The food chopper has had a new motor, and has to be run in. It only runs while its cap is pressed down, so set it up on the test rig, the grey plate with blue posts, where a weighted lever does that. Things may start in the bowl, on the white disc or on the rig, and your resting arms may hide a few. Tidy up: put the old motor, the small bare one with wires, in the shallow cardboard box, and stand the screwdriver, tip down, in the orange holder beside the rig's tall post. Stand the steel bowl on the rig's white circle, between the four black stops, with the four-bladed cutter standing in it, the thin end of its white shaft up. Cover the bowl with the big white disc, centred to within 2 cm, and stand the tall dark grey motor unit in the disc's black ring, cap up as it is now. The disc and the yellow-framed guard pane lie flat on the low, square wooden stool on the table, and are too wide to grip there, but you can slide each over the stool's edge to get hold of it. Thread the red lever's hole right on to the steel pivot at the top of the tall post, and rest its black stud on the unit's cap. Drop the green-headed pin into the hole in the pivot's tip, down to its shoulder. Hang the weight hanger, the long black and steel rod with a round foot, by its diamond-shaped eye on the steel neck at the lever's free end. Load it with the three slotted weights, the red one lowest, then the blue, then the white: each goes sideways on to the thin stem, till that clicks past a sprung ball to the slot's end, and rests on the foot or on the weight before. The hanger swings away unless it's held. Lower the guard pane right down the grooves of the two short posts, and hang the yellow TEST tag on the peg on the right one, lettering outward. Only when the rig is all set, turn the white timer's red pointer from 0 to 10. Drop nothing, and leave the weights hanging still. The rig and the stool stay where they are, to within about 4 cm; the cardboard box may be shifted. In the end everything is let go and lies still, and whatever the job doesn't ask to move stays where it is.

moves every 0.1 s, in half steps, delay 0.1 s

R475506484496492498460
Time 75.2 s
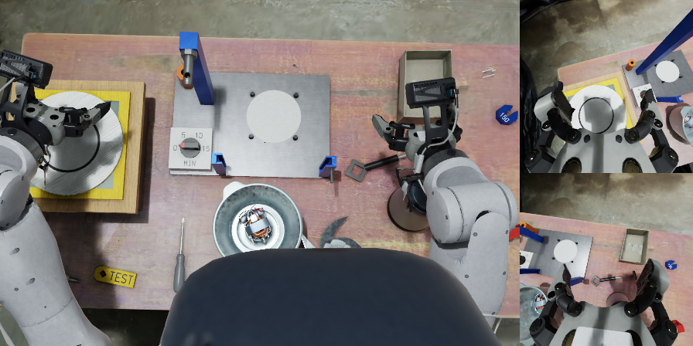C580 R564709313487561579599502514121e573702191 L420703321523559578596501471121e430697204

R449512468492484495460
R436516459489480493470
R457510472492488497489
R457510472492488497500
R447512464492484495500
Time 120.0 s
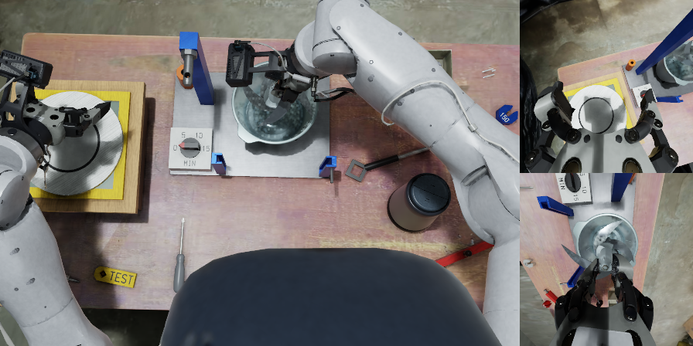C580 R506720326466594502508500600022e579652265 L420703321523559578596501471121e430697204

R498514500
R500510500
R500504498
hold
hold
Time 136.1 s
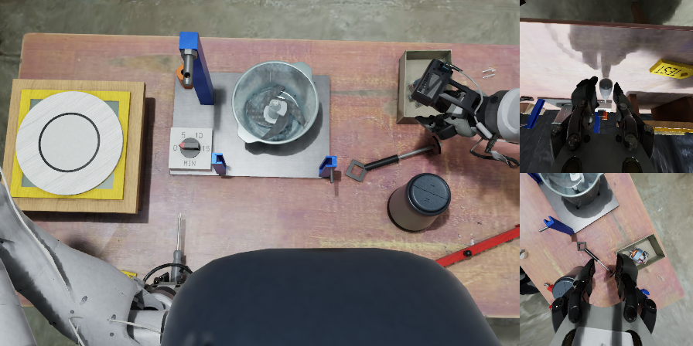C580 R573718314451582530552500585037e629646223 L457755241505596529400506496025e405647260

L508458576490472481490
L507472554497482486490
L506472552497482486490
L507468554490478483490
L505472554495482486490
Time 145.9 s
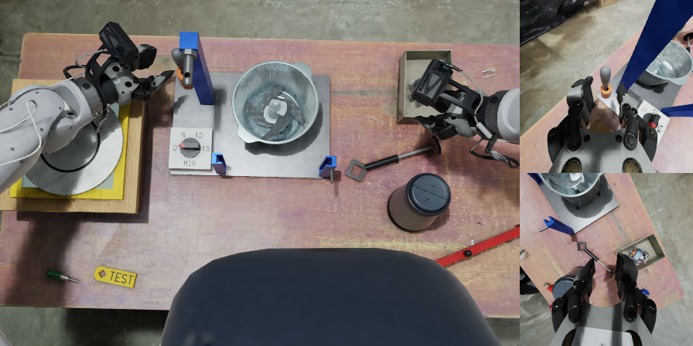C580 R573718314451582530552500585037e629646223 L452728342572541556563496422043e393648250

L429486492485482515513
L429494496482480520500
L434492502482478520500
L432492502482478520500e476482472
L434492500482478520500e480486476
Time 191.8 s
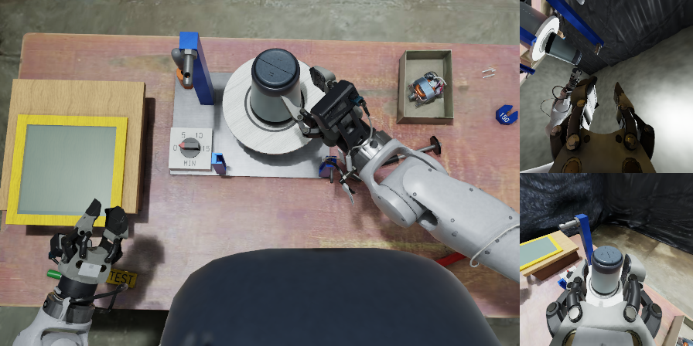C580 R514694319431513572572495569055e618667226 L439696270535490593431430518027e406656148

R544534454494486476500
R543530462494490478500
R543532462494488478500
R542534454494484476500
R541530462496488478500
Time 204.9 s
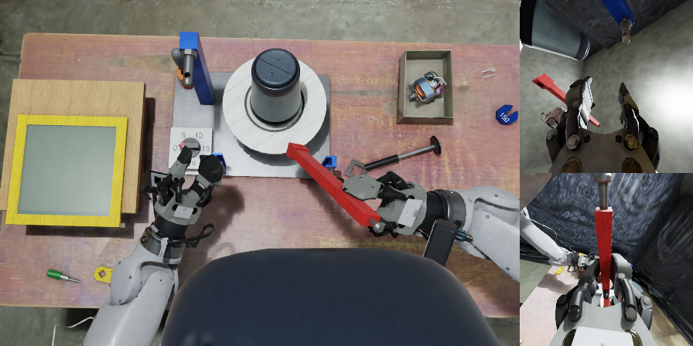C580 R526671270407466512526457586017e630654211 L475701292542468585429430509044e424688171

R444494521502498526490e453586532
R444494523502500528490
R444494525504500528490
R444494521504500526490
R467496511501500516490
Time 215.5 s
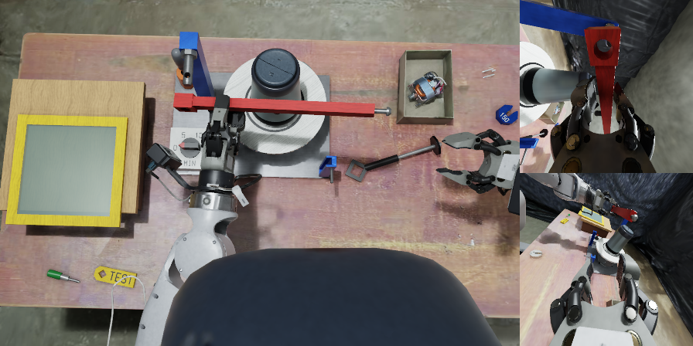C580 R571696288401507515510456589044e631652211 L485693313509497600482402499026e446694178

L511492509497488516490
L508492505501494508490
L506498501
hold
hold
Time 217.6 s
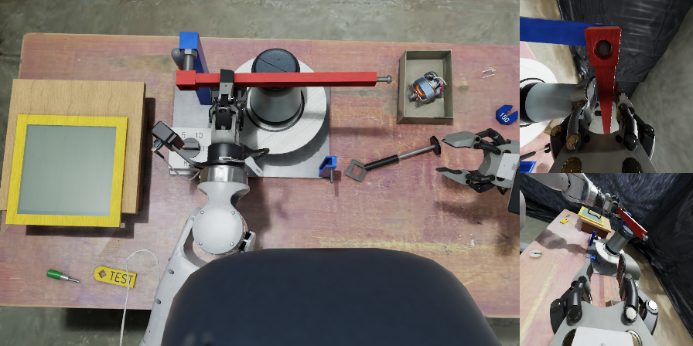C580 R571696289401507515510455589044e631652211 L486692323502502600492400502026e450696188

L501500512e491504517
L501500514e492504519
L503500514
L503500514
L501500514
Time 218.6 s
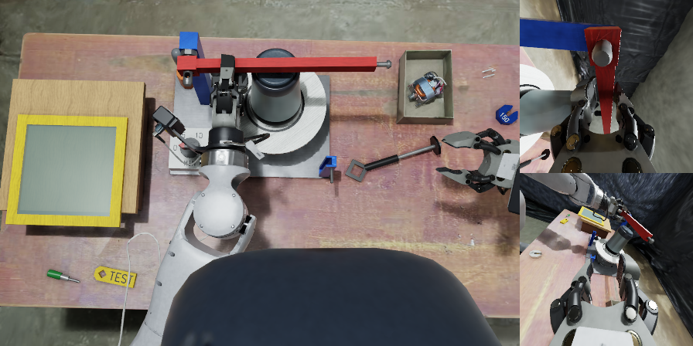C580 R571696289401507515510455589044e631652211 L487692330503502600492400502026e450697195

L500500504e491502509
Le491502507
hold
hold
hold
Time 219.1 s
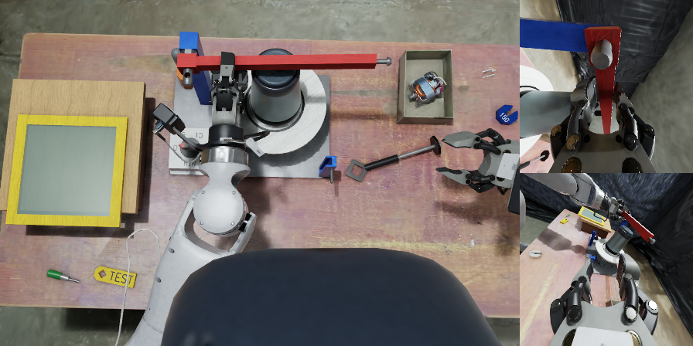C580 R571696289401507515510455589044e631652211 L487692330502502600492400502026e449698196

L502502500498500504490
L502506500499500508490
L502506500501502510490
L502506498501502510490
L502504500501500506490
hold
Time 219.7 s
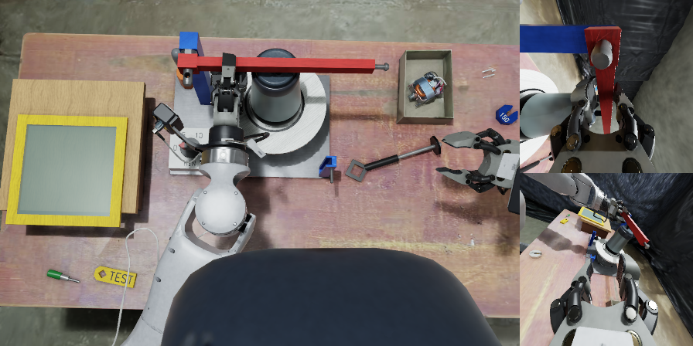C580 R571696289401507515510455589044e631652211 L487693330503502600498400502026e448698196

hold
hold
L502500498498500500520
L502500498498500500520
L500500500500502500517
hold
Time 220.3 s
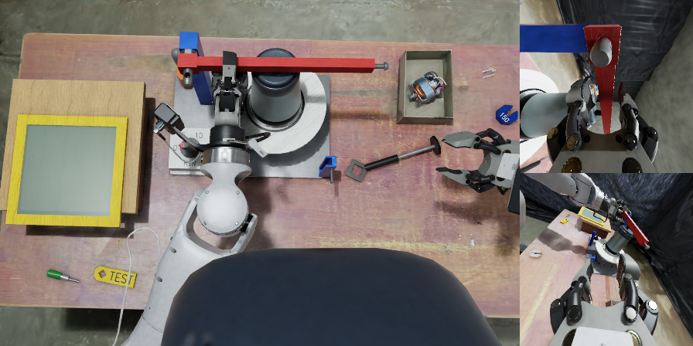C580 R571696289401507515510455589044e631652211 L487693330503503600499400503043e448698196

hold
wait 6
L499500468
L497500438
L499502440
L480512450490500503495
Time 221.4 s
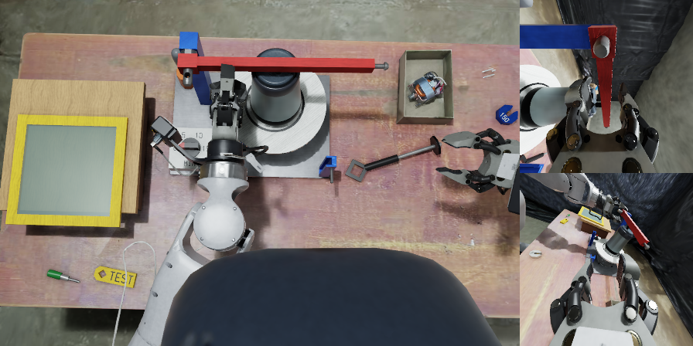C580 R571696289401507515510455589044e631652211 L486693323503502600499400502045e445697190

L460520451484498505495
L454522454484498505500
L450526460480500506500
L445528465478500506500e482484455
L439526467479498508500e486484459
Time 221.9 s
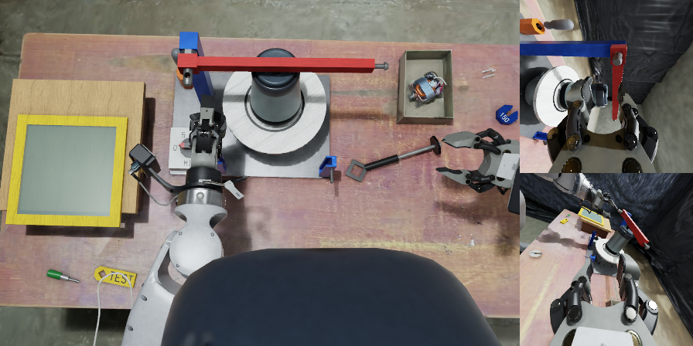C580 R571696289401507515510455589044e631652211 L476699312503517598503402517041e439694179

L458518479486498505500
L460516479486500503500
L451526470480500506500
L439526465481498508500
L460516477486498503500
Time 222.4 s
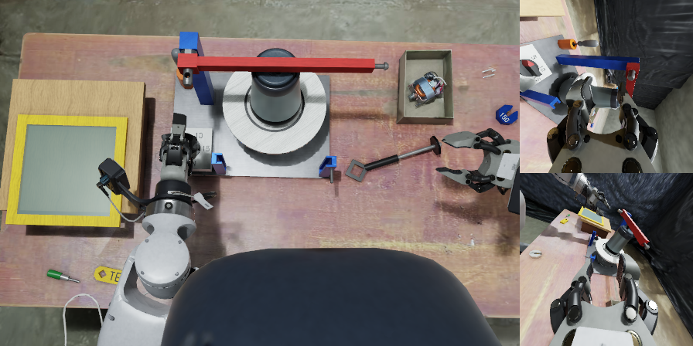C580 R571696289401507515510455589044e631652211 L464705305501534594508406534041e435690171

L460516477486500503500
L451524468482500506500
L441528463481498508500
L464516475488500503500
L462516475488500503500
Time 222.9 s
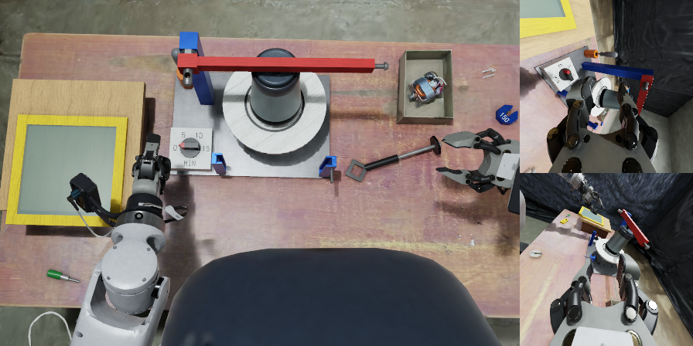C580 R571696289401507515510455589044e631652211 L452711298499547588512412547041e429686165

L451524466484500505500e492480473
L440526461482498506500e489476471
L460518473488498503500
L462516473488498505500
L453522464484500505500
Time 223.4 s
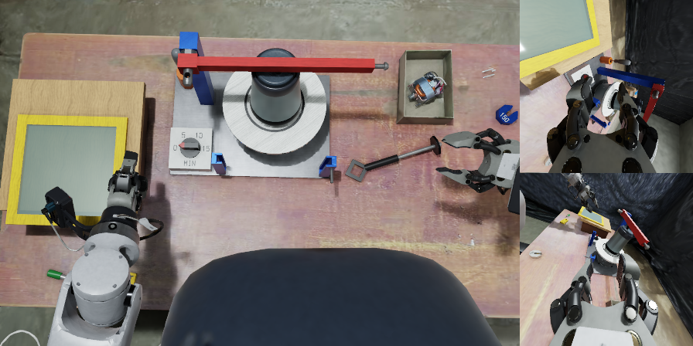C580 R571696289401507515510455589044e631652211 L441716290497558582514419557041e426682160

L444524459482500506500
L461516471488498503500
L461514471488498503500
L453520462484500503500
L440522457482500506500
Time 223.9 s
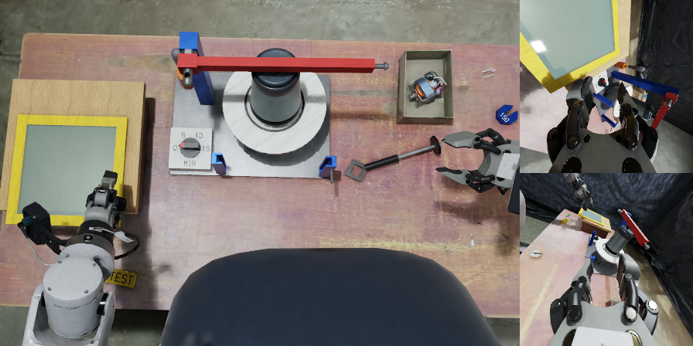C580 R571696289401507515510455589044e631652211 L431721281496568573516428567041e421677156

L459514471488500503500
L459510471488500503500
L450514460482500504500
L440516455480500506500
L462510473488500505500
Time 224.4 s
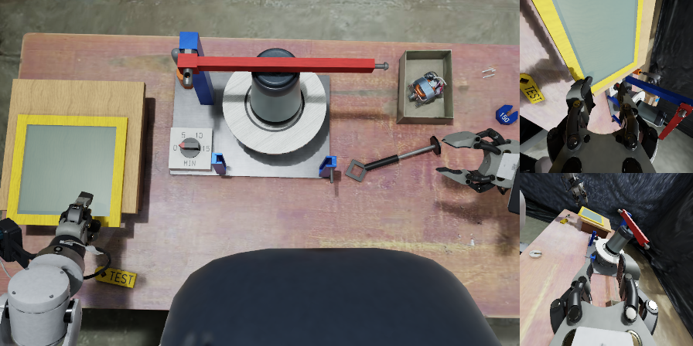C580 R571696289401507515510455589044e631652211 L419725272494577563518439577041e416670152

L459510469488498503500
L450514458482500502500
L438516451480500506500e457456494
L457510470488500505500e466466497
L457512468484500503500
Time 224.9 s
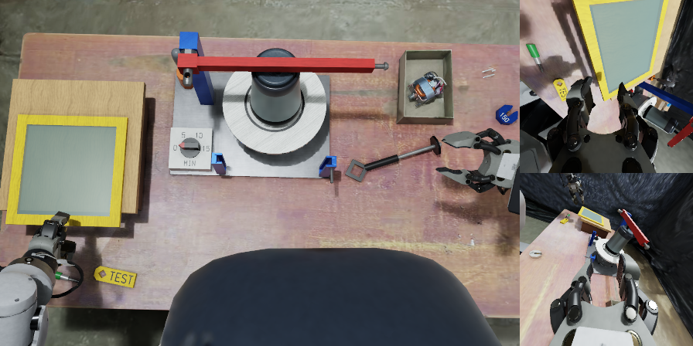C580 R571696289401507515510455589044e631652211 L408727263493585553520449584041e409663151

L448514458478500502500
L438514451474502504500
L461508469484502503500e460460507
L463514469482502502500
L454524456474502500500
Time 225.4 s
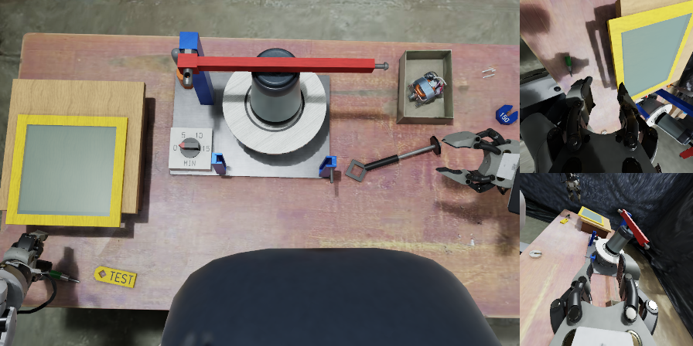C580 R571696289401507515510455589044e631652211 L398730254493592538521464591041e399654153

L450522458476502502500
L467538465476504500500
L477554466472506498500e441464559
L481552469474506498500e449470561
L488546477480504498500
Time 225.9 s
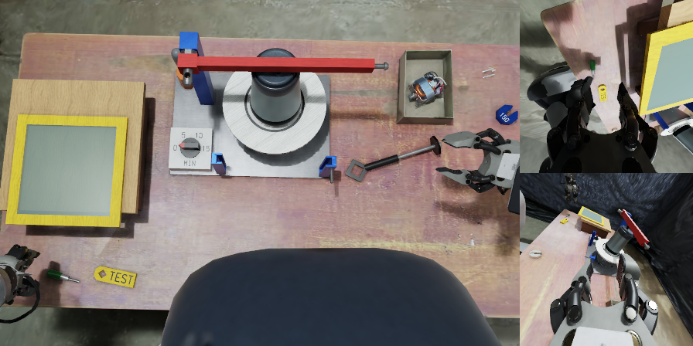C580 R571696289401507515510455589044e631652211 L390739245496598517524484596041e385642163

L492542483486504499500
L497534488490502499500
L499528492492502499500e474480544
L497522494492502499500e470472549
L493518489490502501500
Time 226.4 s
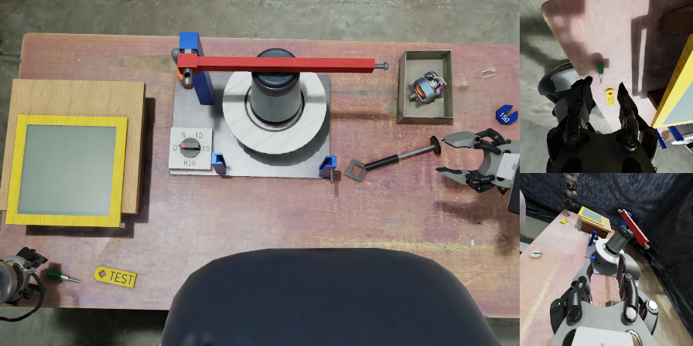C580 R571696289401507515510455589044e631652211 L390748242499600507527494596041e378640173

L493518491494500501500
L496516494496502500500e485482533
L496514494496502500500e481474542
L493514491492502501500
L495512490
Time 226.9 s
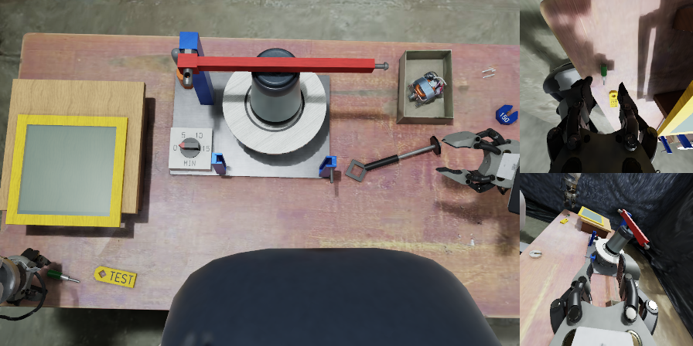C580 R571696289401507515510455589044e631652211 L390751241500600502528498596041e374636181

L496506498
L496502498e495490512
L494500501e495490510
L494502497
L496502498
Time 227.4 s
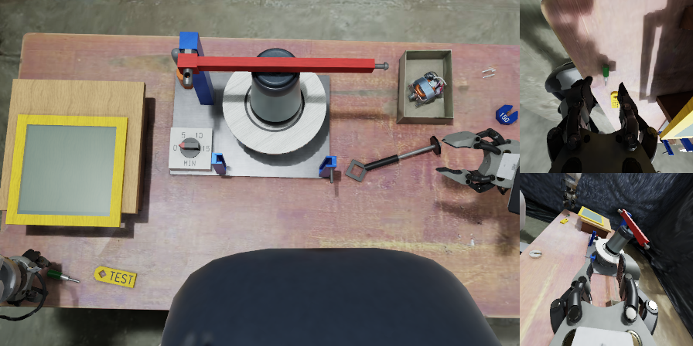C580 R571696289401507515510455589044e631652211 L390752240500600501528499596041e373634185

L496502498
L496500500
L496500500
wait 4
L498524500500502500500
L498544502
L496544498498504502500
L498524498e492488551
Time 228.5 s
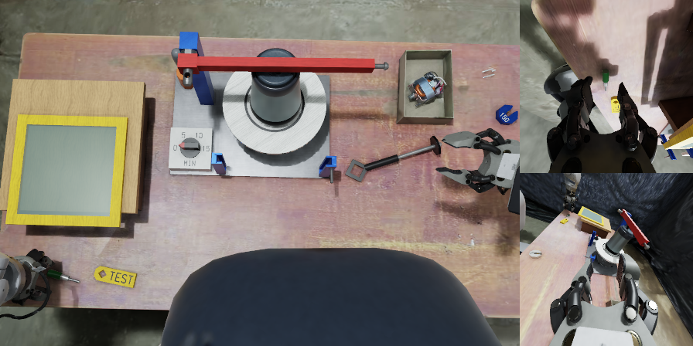C580 R571696289401507515510455589044e631652211 L389758241500600501529499596041e372635190

L500520500e494488547
L498524498
L496522498
L500514502
L504512502
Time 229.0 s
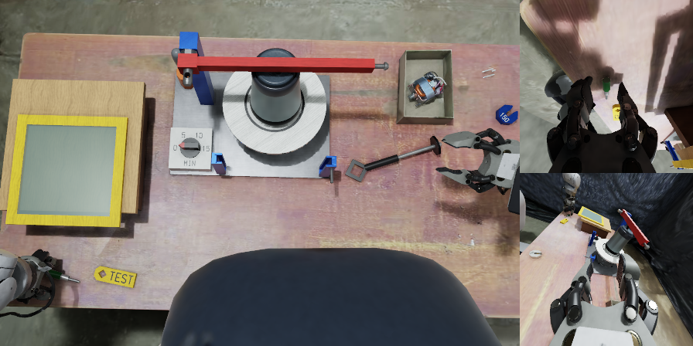C580 R571696289401507515510455589044e631652211 L389764241499600500530500595041e371636197

L502512500
L502514500
L502514500
L502514500
L502508500e501504506
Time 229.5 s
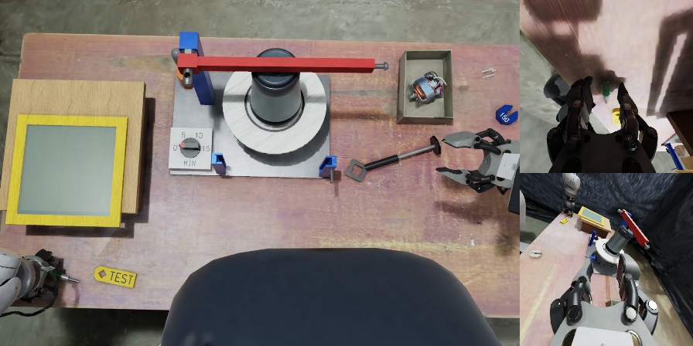C580 R571696289401507515510455589044e631652211 L389767241499600500530500595041e372640195

L502504500500502498460e499496508
L498500500500502500460
L500500500500500500473
L500500498500500500486
L502500498500500500486
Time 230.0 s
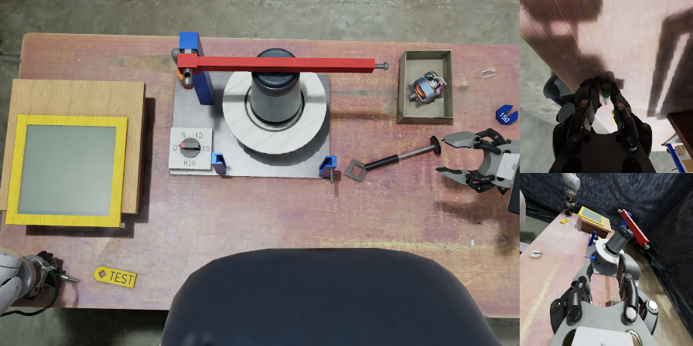C580 R571696289401507515510455589044e631652211 L389768241499600501530500595015e372639197

L502500498500500500486
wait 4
L506462501502502500490
L514438505504506498490
L504446500500508502490
L508454495505516514490
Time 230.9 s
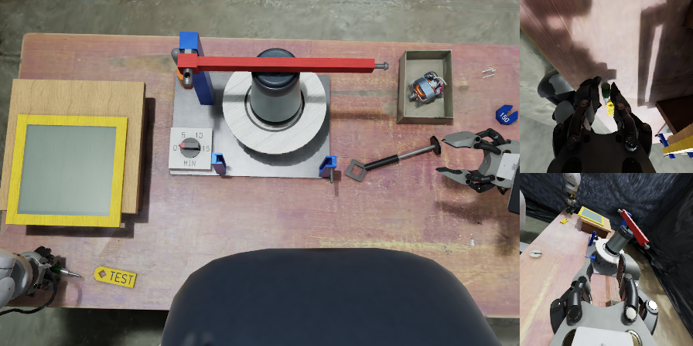C580 R571696289401507515510455589044e631652211 L391760243501600505530495595015e371626209

L534448519521522514490
L555448531527524510490
L551454530527524510490
L553454534527524510490
L553454536527522510490
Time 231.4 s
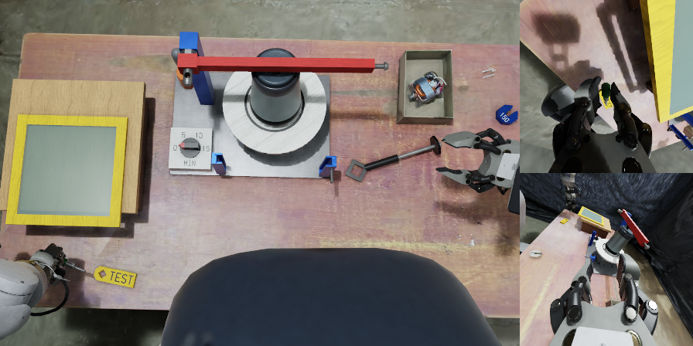C580 R571696289401507515510455589044e631652211 L400747250492596526549481585015e375613223

L555452537529522510490
L558452539531524509490
L560454539529522508490
L558452541529522508490
L558450545529522508490
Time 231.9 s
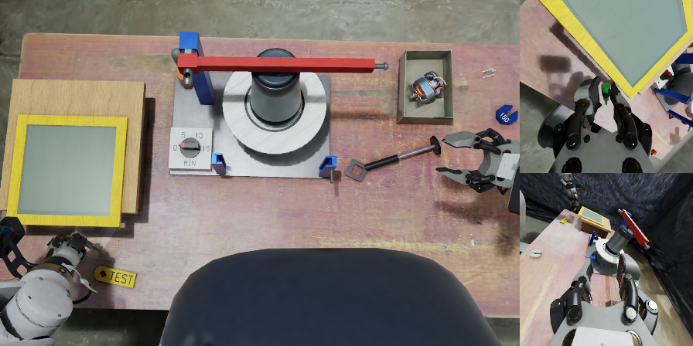C580 R571696289401507515510455589044e631652211 L413734261491584553568466565015e374616221

L556450543529520508490e486540459
L556450545531520507490e483550441
L556450547531520507490
L554448548531520507490
L548446550531516505490e506576403
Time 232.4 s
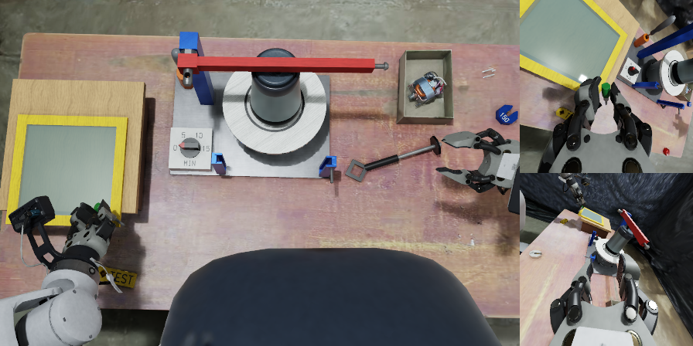C580 R571696289401507515510455589044e631652211 L428721273498565576583459537015e371629207

L553442556529518508490
L557440557529522510490
L559436561531522509490
L556436564529522512490
L554434568527522514490
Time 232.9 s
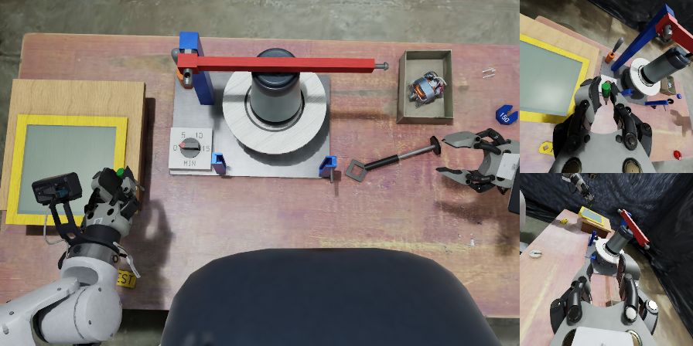C580 R571696289401507515510455589044e631652211 L442706287510544589592461509015e373644196

L554430570527522516490
L557426575528522518490
L555424578528522518490
L553422580526520518490
L553422580524520520490e522542550
